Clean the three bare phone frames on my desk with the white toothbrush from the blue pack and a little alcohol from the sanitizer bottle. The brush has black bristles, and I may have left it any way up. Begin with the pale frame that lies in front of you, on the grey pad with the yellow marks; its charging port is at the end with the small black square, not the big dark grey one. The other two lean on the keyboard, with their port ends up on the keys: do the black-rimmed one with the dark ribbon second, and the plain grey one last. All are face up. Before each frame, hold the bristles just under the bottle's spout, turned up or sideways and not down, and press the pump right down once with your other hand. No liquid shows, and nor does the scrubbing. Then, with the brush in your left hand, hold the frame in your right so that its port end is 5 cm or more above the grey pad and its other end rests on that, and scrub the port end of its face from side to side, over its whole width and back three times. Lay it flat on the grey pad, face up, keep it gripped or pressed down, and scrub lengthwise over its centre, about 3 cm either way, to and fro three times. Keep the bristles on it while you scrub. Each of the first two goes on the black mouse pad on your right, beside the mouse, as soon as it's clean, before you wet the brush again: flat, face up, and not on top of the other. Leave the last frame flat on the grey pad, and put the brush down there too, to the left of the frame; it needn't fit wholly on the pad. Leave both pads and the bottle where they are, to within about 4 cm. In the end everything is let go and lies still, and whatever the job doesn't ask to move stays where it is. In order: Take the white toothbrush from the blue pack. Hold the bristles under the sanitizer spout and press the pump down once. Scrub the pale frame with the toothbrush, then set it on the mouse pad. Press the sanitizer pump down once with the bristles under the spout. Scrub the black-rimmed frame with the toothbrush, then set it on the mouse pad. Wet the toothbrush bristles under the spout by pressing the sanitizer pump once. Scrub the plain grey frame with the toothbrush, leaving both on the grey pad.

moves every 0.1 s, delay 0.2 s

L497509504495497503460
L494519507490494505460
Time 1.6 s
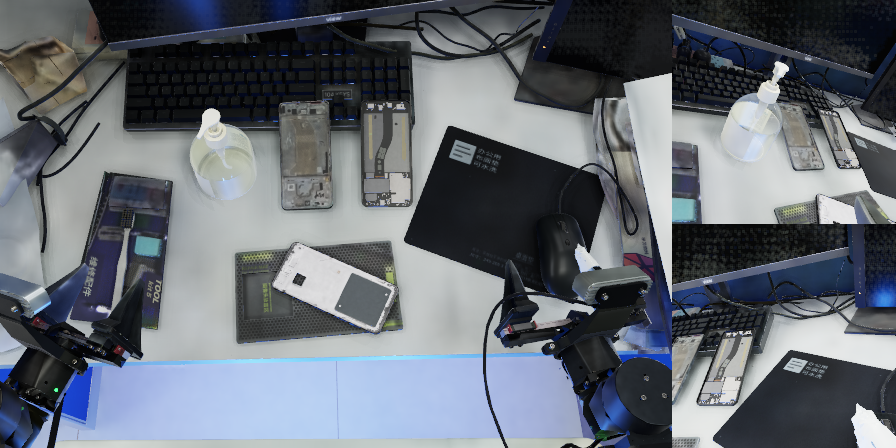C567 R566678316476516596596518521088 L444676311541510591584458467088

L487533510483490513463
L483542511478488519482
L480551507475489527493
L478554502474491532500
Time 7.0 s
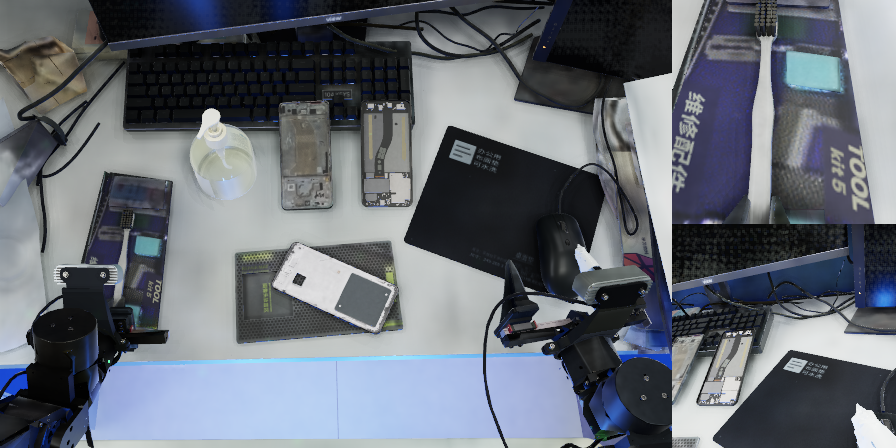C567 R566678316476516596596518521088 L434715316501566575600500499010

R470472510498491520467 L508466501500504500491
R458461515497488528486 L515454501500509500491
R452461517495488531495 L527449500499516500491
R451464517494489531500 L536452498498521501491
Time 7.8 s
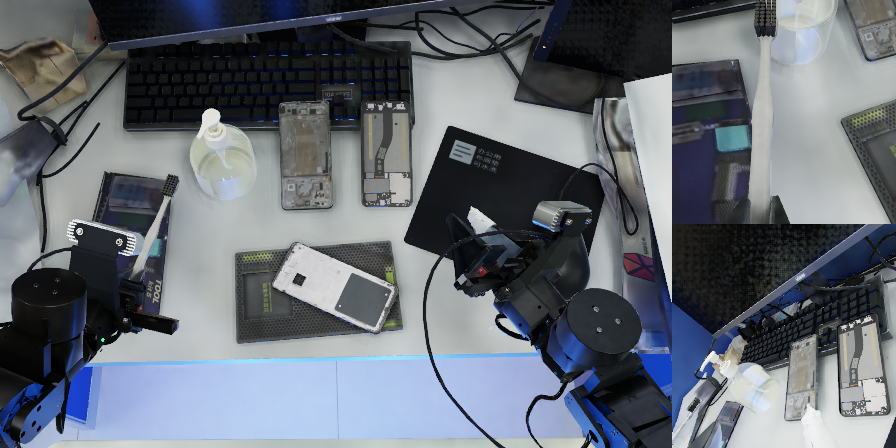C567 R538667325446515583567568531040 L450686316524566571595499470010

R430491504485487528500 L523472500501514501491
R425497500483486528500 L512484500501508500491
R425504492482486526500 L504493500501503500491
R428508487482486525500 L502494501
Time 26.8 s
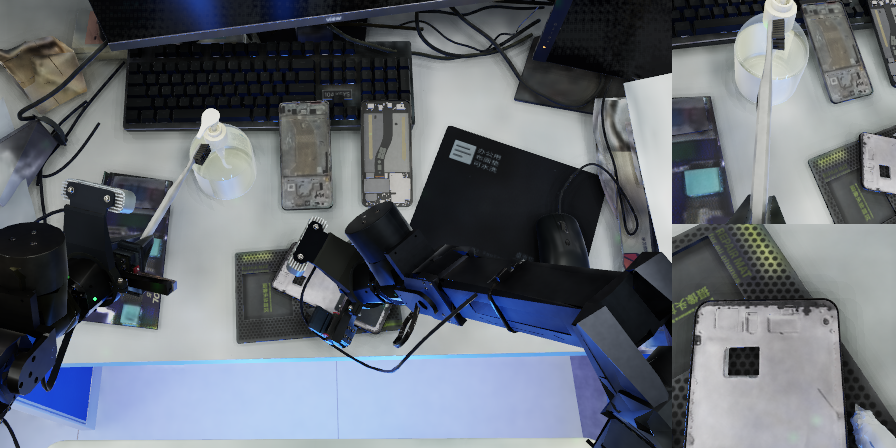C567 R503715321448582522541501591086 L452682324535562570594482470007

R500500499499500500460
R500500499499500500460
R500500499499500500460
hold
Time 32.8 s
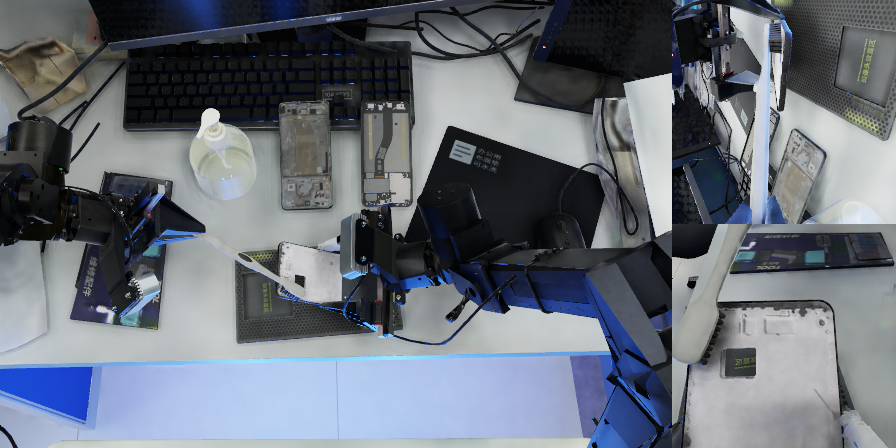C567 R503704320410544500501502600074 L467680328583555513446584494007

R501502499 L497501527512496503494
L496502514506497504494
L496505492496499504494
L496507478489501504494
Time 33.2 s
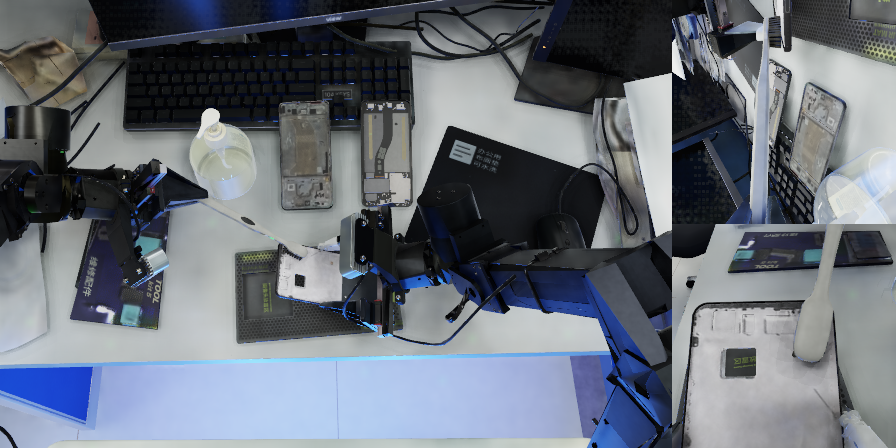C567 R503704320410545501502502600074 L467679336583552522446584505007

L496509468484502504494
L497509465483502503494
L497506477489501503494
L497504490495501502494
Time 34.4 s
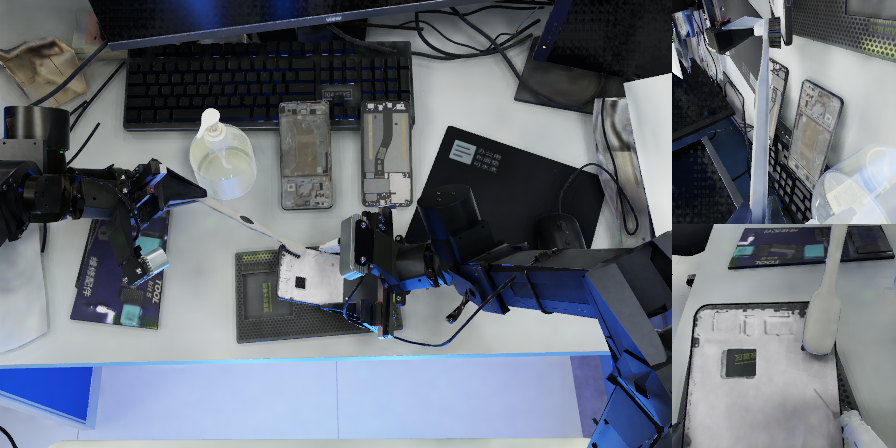C567 R503705320411545501502503600074 L467680337582552523445584505007

L497508466484502503494
L497508464483503503494
L498506476489502502494
L498504489495501502494
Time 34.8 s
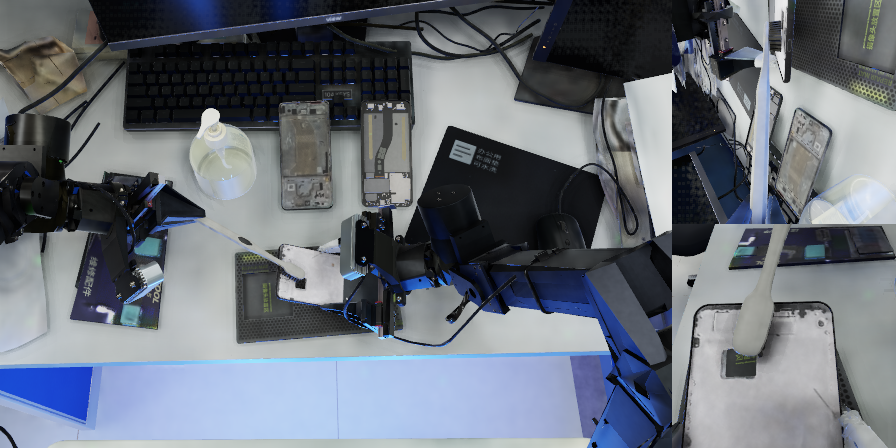C567 R503705319411545500502503600074 L467681327582556512445583493007

L498501511505498502494
L498499526512497502494
L498498534516496502494
L498499535516496502494
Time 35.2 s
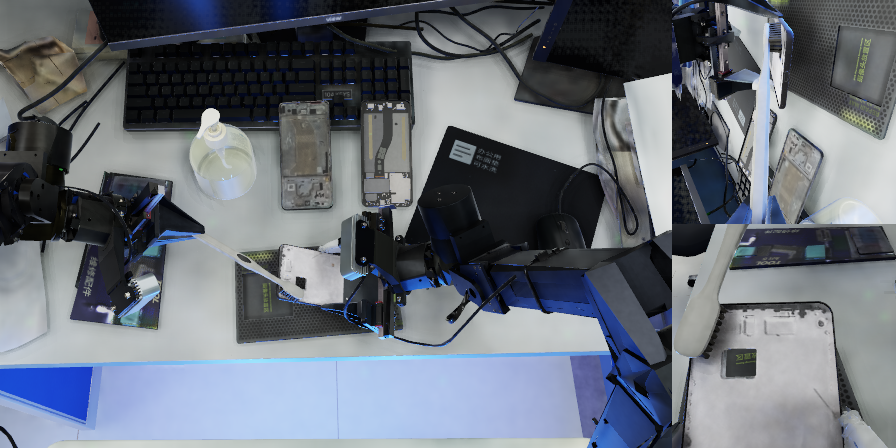C567 R503705319411545500502503600074 L467681328582555513445583494007

L497500524510496503494
L497502512504497503494
L497502506502498503494
L497502505501498503494
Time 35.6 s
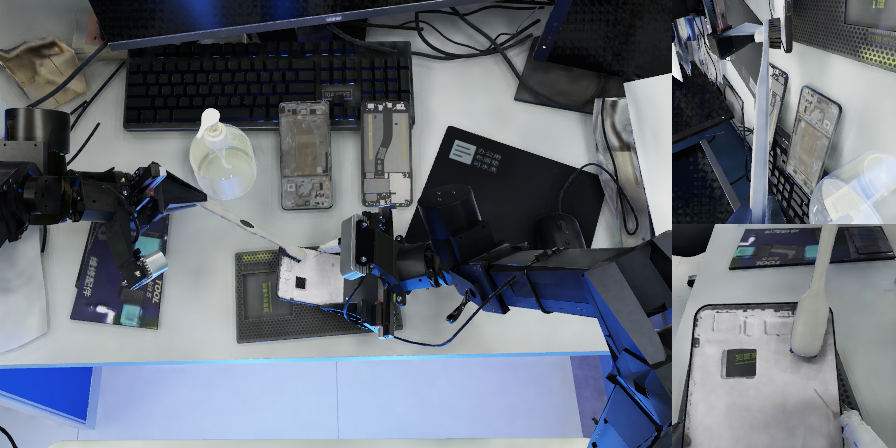C567 R503705320411545500502503600074 L467680336582553522446584503007

L497503504501498503494
L497503504501498503494
L497503504501499503494
L497503503501499503494
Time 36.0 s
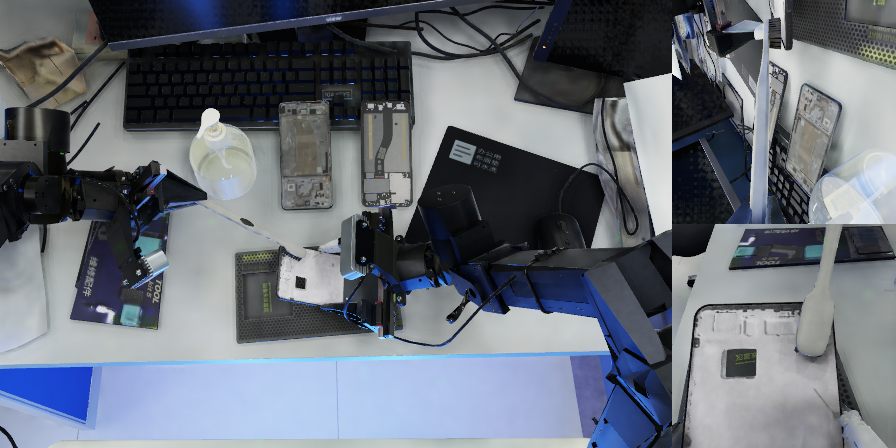C567 R503705320411545500502503600074 L467680336582553522445584503007

L497502502
L497503502
L497503502
L498502502
L498502502
L497502501
L498502501
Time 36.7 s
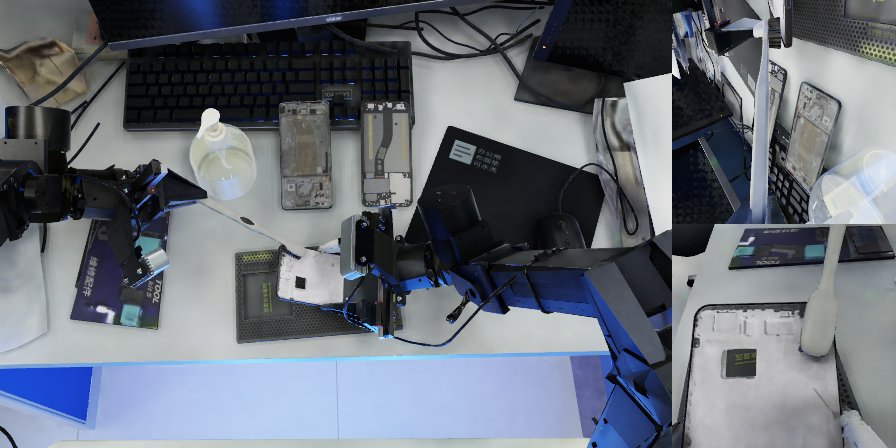C567 R503705320411545501502503600074 L467680336582553522445583503007

L498502501
L498502501
L498502501
L498502501
L498502501
L498501501
L499501501
L499501501
L499501501
hold
R500500500500500499490 L501497501500499500494
R499501500 L503492501499498500494
R497505500500500491490 L507485503502498498494
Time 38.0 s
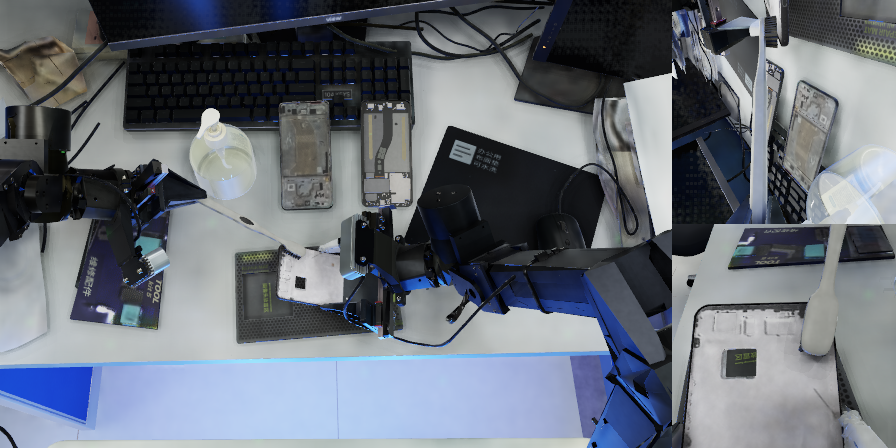C567 R503705320411545501502503600074 L467680337581554523444583503007

R495509500500500483490 L511478504504499495494
R496513499500500478490 L512485496504500490494
R496512499500500478490 L516491483501502484494
R498512499500500481490 L518497474499504481494
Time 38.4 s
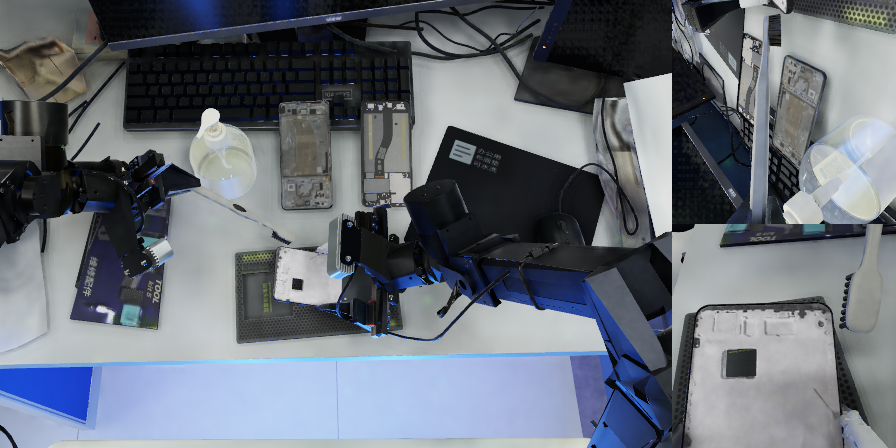C567 R502708320418557500503504600074 L465679340574558532437578503007

R499511499500500485490 L519497472500504480494
R500510499500500490490 L519496472500505480494
R500507500500500494490 L519495473501506480494
R499506500501499497490 L519499471499507482494
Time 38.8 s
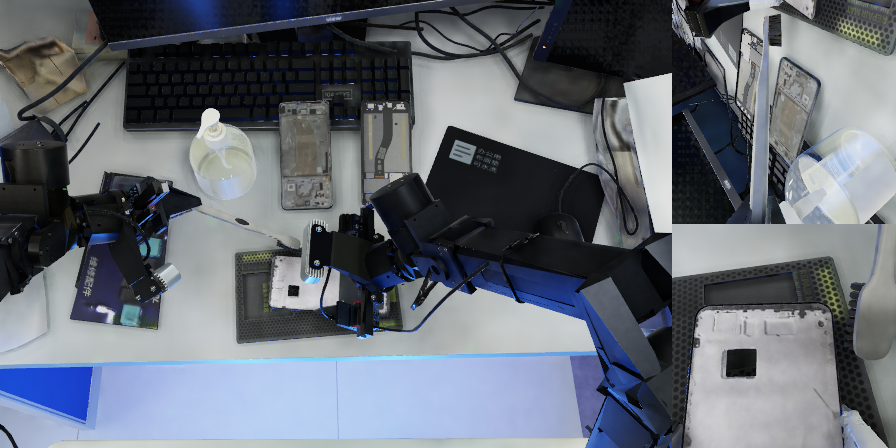C567 R501712319433574500504503600074 L465685335576551540444583501007

R498505500501499497490 L518503469498508484494
R497504500 L518501475498509486494
R498504501501500498490 L518498482498511487494
R498503501 L518498484498511488494
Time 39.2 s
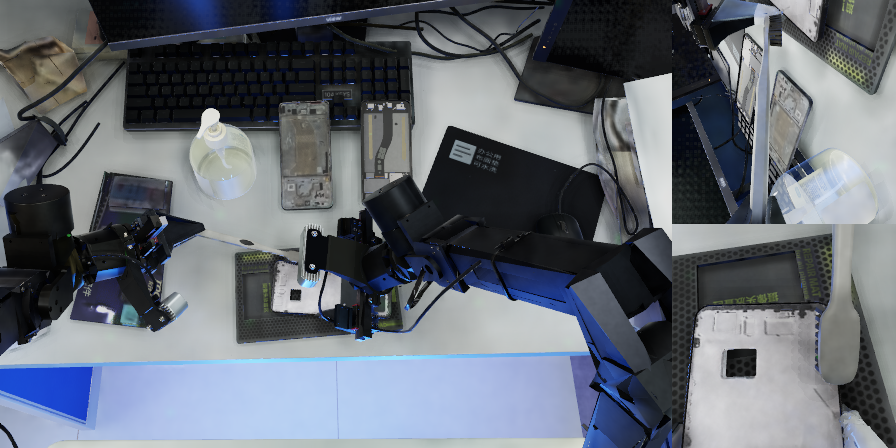C567 R501714319436576499503504600074 L465692329577546544449586499007

R498502501 L517502481496511489494
R498502501 L517500481496511489494
R498501501 L517499481495511489494
R498500501 L516497481495511490494
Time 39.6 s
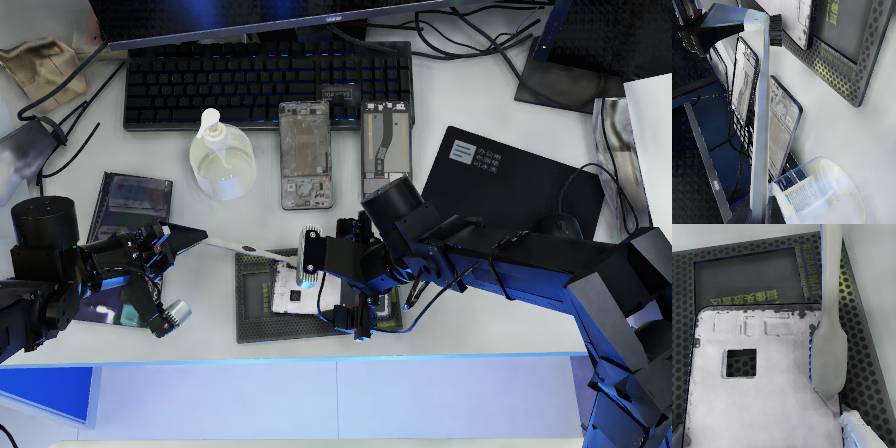C567 R501715319436577500504503600074 L465695330578544545450587500007

R498500501 L516495481495510491494
R498500501 L516495481495510491494
R498500501 L515495481495510491494
R498500501 L515495481495510491494
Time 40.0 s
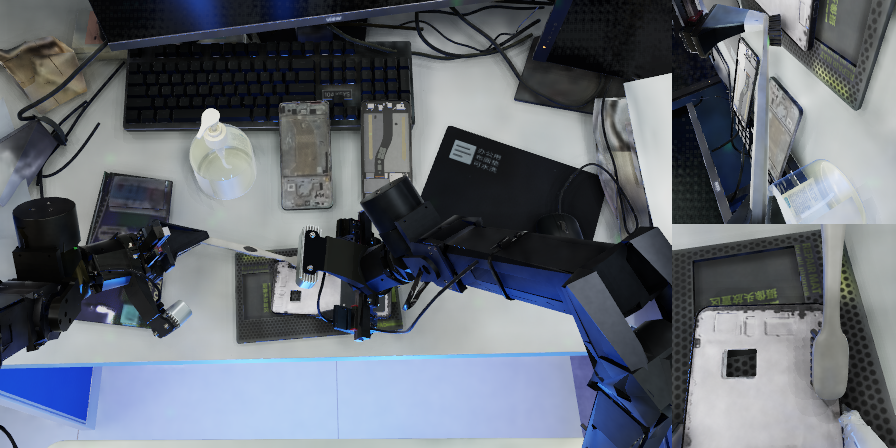C567 R501715319436577500504503600074 L466695330578543544451587501007

R498500501 L515495481495510491494
R498500501 L515495481495510491494
R498500501 L512494486496508492494
R498500500 L508492491499506494494
L505491496501504495494
L503493498501503497494
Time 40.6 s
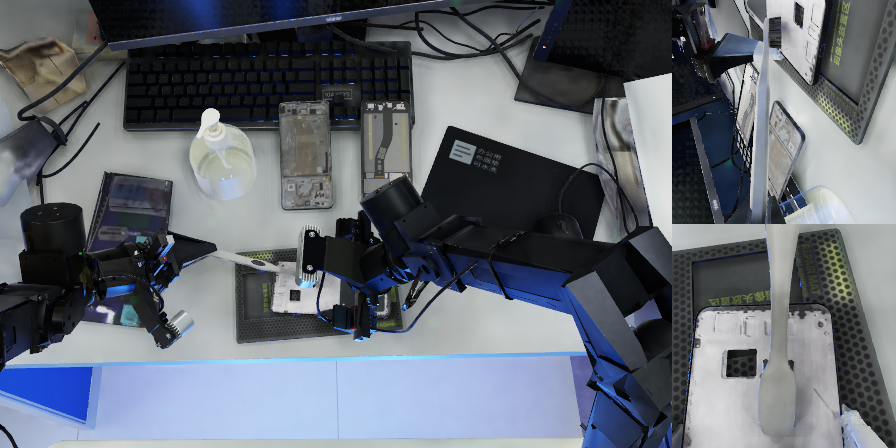C567 R501715320436577500503503600074 L469696325583542537456590498007

L502495500501502498494
L501496501
L500498501
L500499500
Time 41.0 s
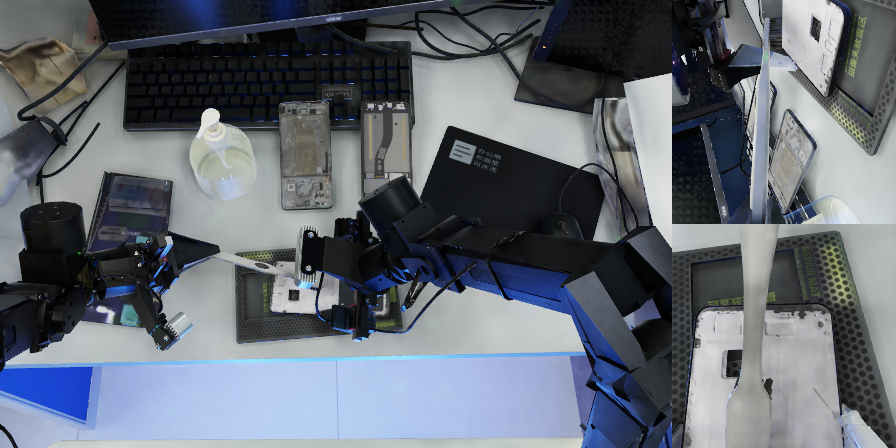C567 R501715320436577500503503600074 L470695325585539535458591499007

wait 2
L500503500
R501501500 L499507500
L499511500
L499512500
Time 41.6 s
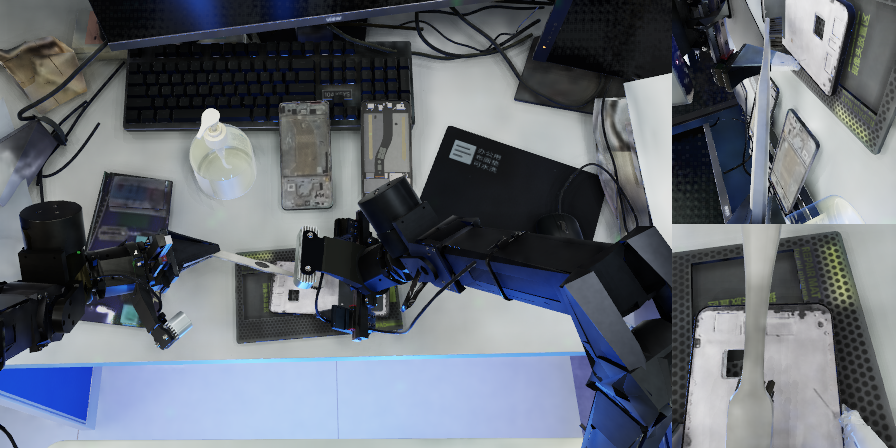C567 R501715320436577500503502600074 L469695325585539535459591500007

L500510500
L500509500
L493508499499498500494
L486508499496496500494
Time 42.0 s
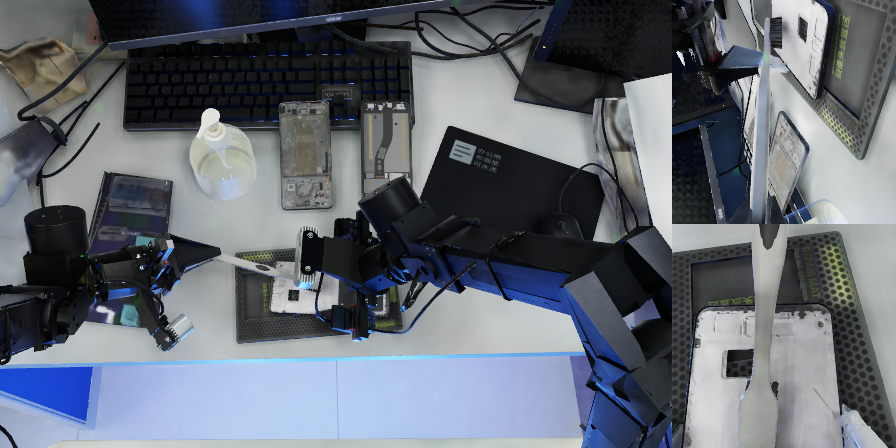C567 R501715320436577500503502600074 L470698325586538535459591502007

L507504500501501503494
L532500500507506506494
L545497500510508507494
L545497501510507508494
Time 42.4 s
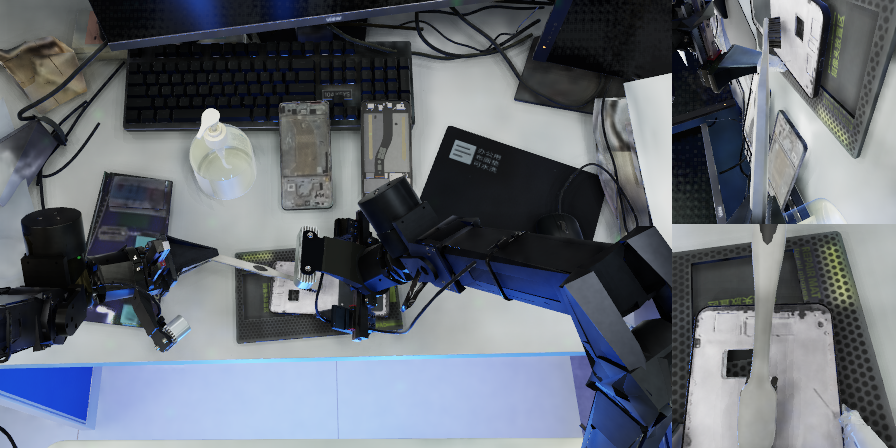C567 R501715320436577500503502600074 L471698325586537534459591504007

L526501502506503506494
L507505502501499504494
L479510502495494500494
L460513503490490498494
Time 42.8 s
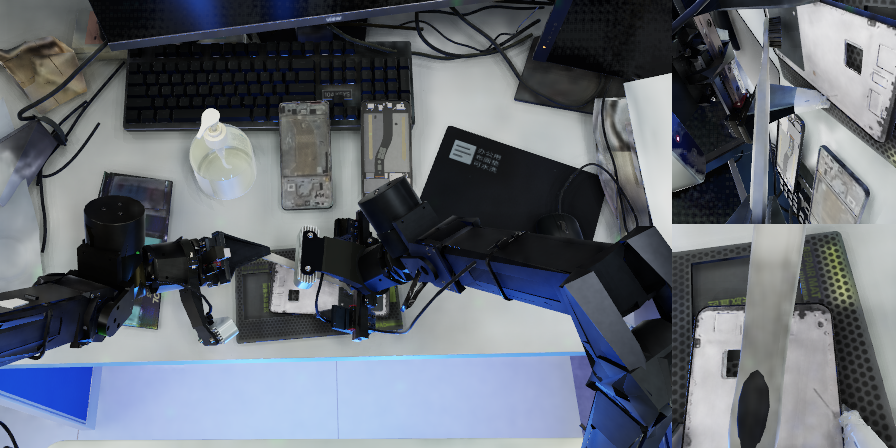C567 R501715320436577500503502600074 L485696325588538529455588519007

L450515502487488497494
L450514500487488496494
L470511498491492498494
L489507498496497500494
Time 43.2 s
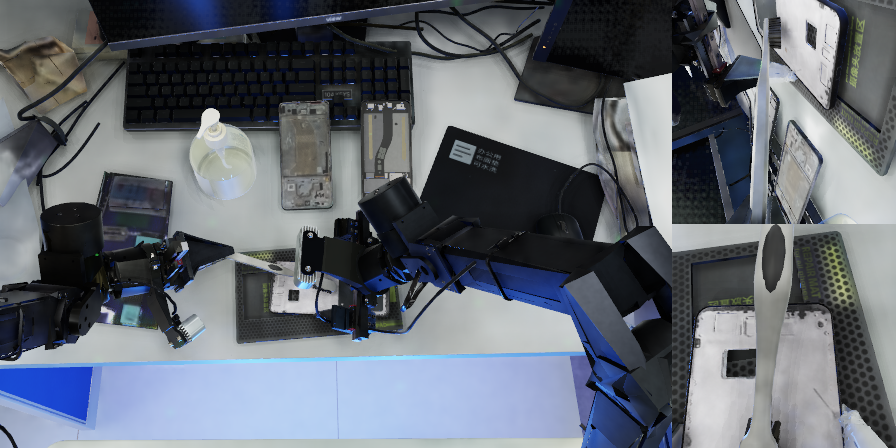C567 R501715320436577500503502600074 L471698326586537534459591504007

L517501499503503504494
L536498499507507506494
L546497500510508508494
L545496502511507508494
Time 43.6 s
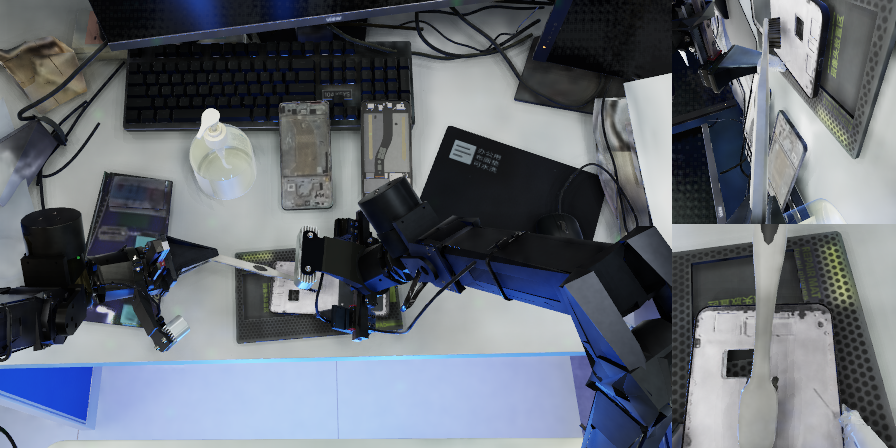C567 R501715320436577500503502600074 L473698325587537532459591506007

L526500502506503506494
L507504502501499504494
L479510502495494500494
L460513502490490498494
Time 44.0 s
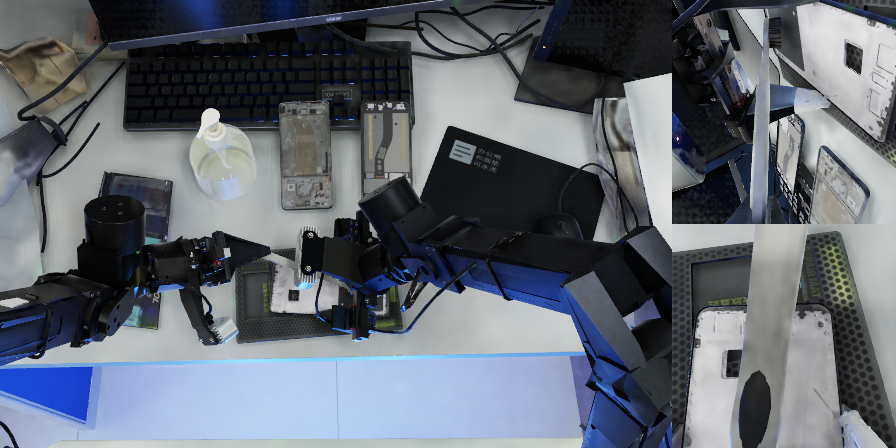C567 R501715320436577500503502600074 L485696325588538529456588519007

L450515501487487497494
L450514500487487496494
L469511499491492498494
L489507499496497500494
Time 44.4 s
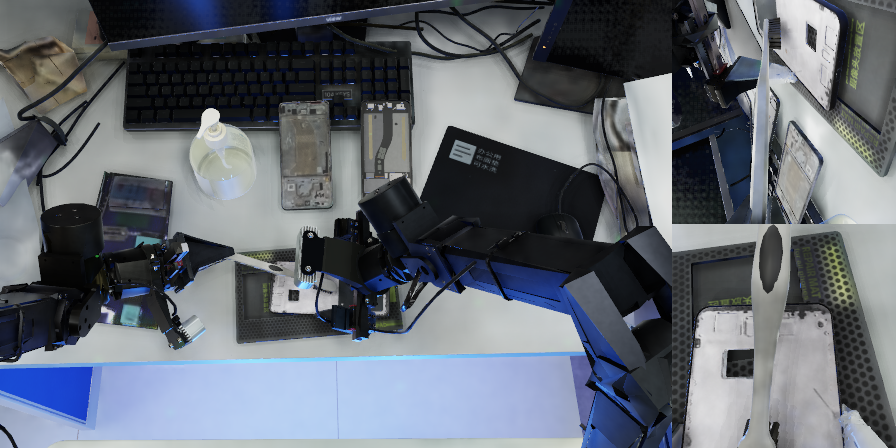C567 R501715320436577500503502600074 L469699325586537535460592501007

L517502499503503504494
L536498499507507506494
L546497500510508508494
L545496502510507508494
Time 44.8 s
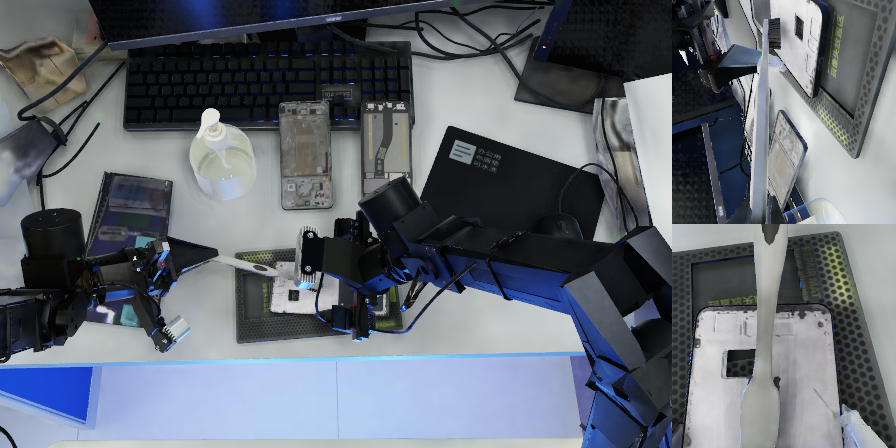C567 R501715320436577500503502600074 L471698325587537534460591504007

L526500502506503506494
L507505502502500504494
L479510502495494500494
L460513502490490498494
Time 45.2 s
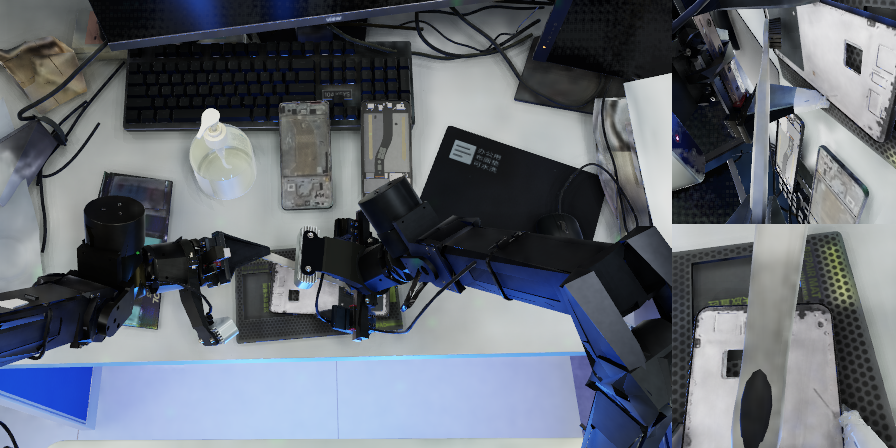C567 R501715320436577500503502600074 L485696325588539529455588518007

L452514501488488497494
L454514500488489497494
L472510499492493499494
L490507498496497500494
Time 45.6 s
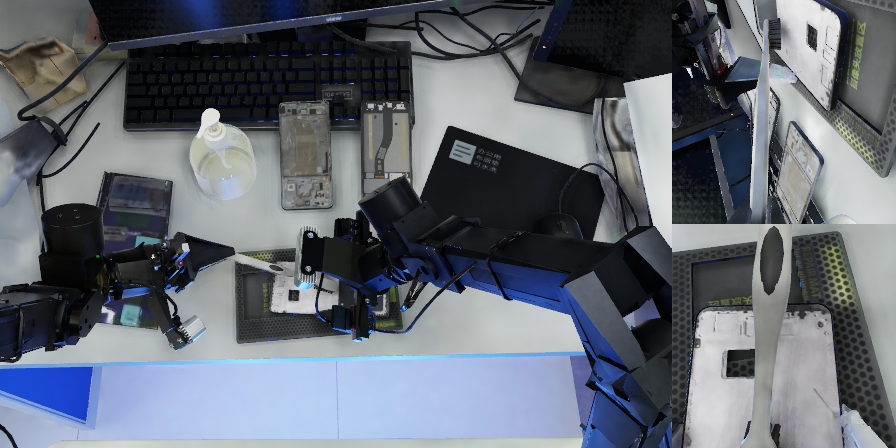C567 R501715320436577500503502600074 L470698325586537535460592502007

L498505499
L498505499
L499505499
L499505499
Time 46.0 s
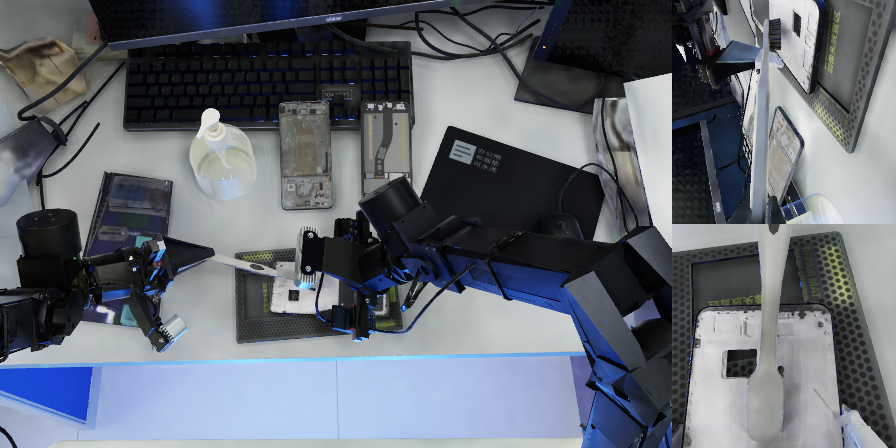C567 R501715320436577500503502600074 L467699325586537536461592500007

L499505499
L499505499
L499504499
L498504500
L499504500
L499503499
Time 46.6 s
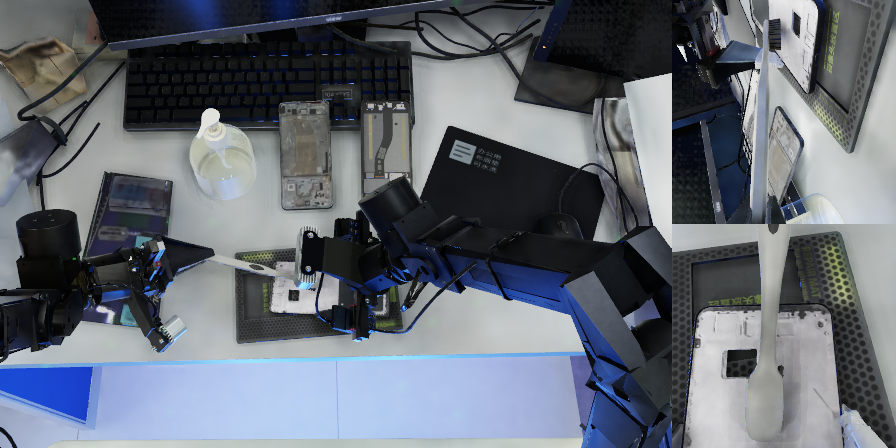C567 R501715320436577500503502600074 L467699325586537536461592500007

L499503500
L499503500
L495493500
L490483500
R500498500 L483477501496495497494
R500496500 L478474503493492492494
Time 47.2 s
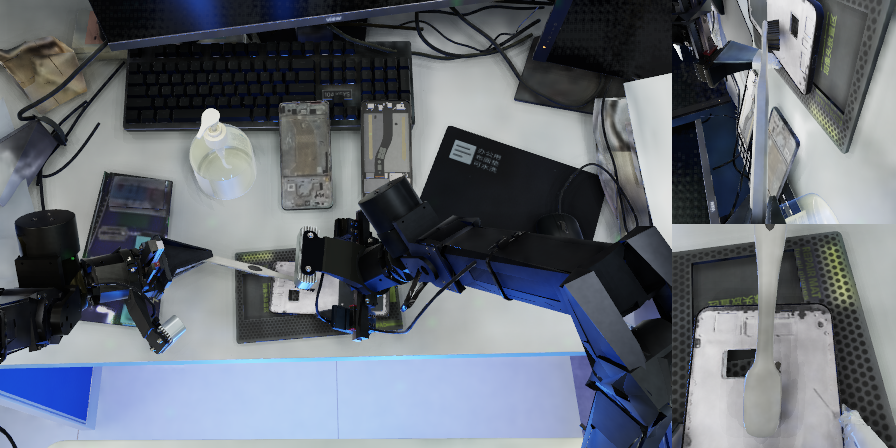C567 R501715320436577500503502600074 L465698324584540536459591495007

R501484500 L479481502486485483494
R501472499 L480490500480479476494
R506467507501502501490 L483493498478476474494
R512469515502503502490 L486489500480476475494
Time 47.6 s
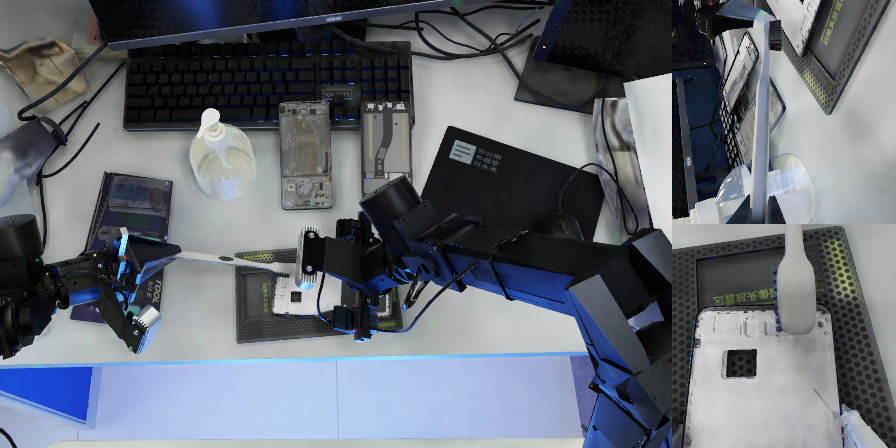C567 R502712319438579499503504600074 L455698324579540547474591467007

R531481528502506502490 L488487499480476476494
R545489538502508503490 L489487498479474476494
R552492544502509503490 L492485496477473475494
R551491543502509503490 L494484495477473474494
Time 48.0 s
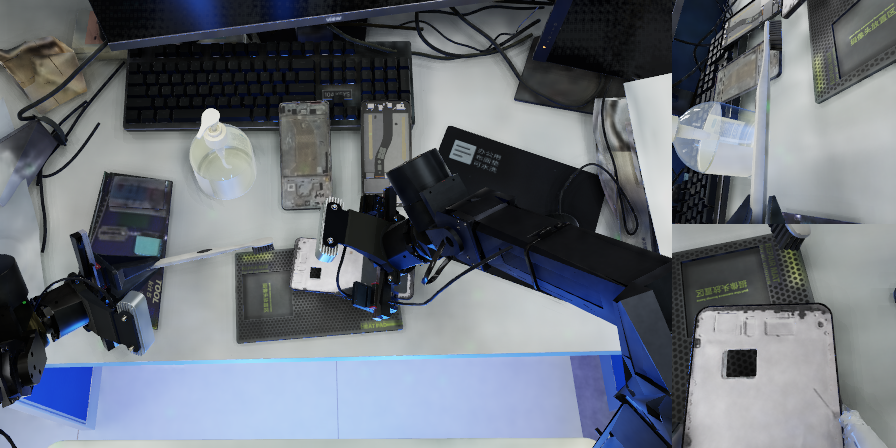C567 R511706326439579504512504599074 L450698322570537561509580441007

R550492542502508504490 L499483495476474474494
R550493542502508504490 L502483494475474474494
R550493543502508503490 L504480495474473474494
R550493543502509503490 L505477497474472474494
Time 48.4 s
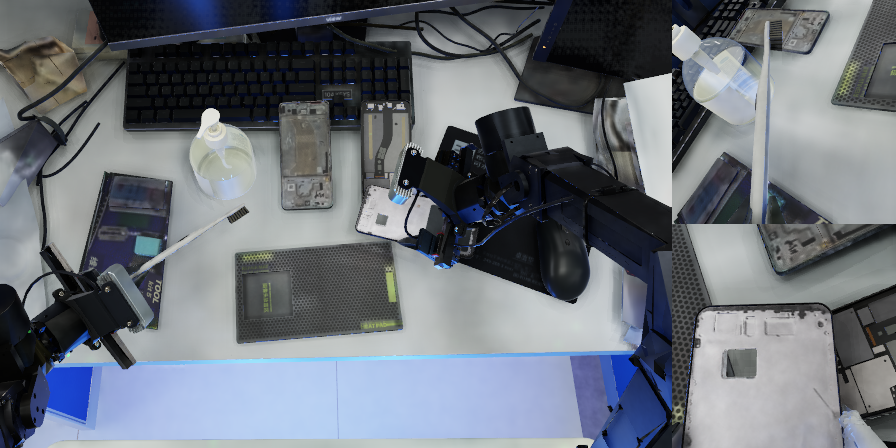C567 R534706344440579514527504596074 L447696319555541573553550432007

R548493540503508503490 L506473501475473475494
R545493538503508503490 L507471503476473476494
R530498528502505503490 L508470508479476478494
R516502518502502503490 L509470512482478479494
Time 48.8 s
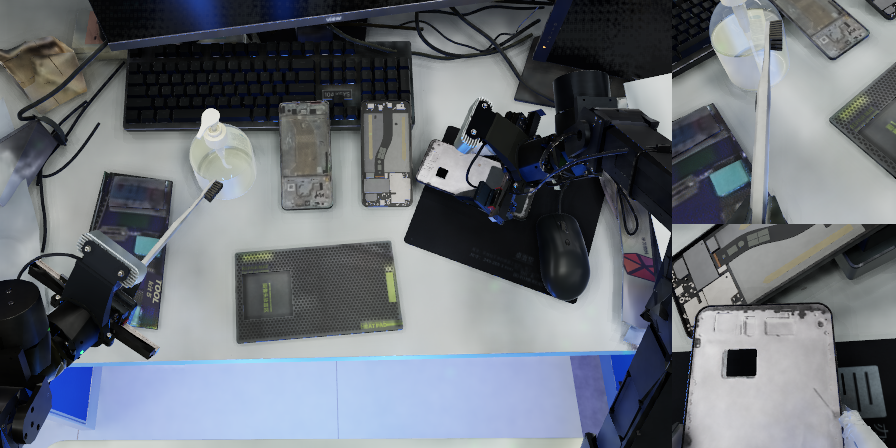C567 R557706362443578524543503590074 L448689318538557573587506451007

R503507508502499503490 L511478517491486485494
R498508505503498503490 L512484520498494490494
R496506505504498503490 L510485515503500493494
R496504505504499503490 L509481512506502494494
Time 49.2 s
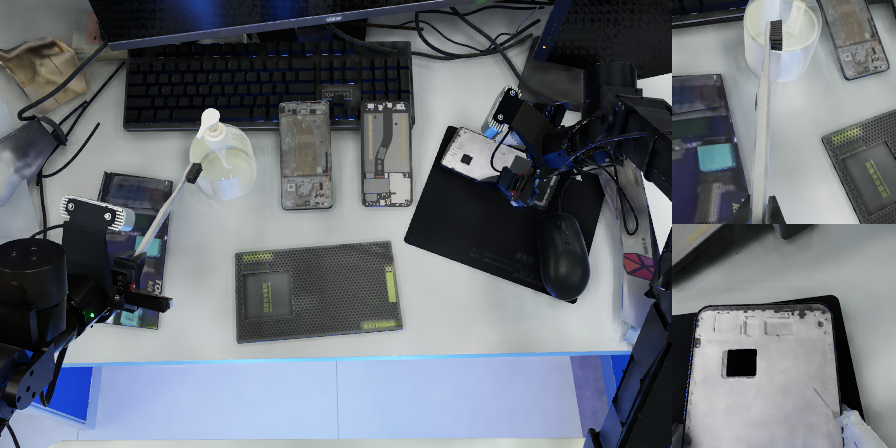C567 R562711365443579525545504589074 L449687321530568567595485473007

R496498505504499503490 L508481509507502495494
R496494505503499503490 L508482508507503495494
R496493505503499503490 L508482508507503495494
R496493505503499503490 L509483508506503495494
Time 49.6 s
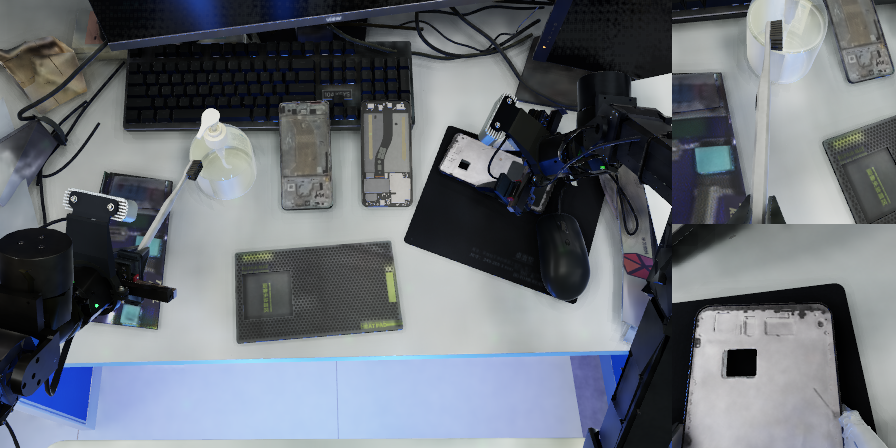C567 R562714365443578525545504589074 L449686322530567568595485473007

R496492505503499503490 L507487506505502496494
R496492505503499503490 L504493503503501497494
R497493504503499502490 L502497501
R498495502
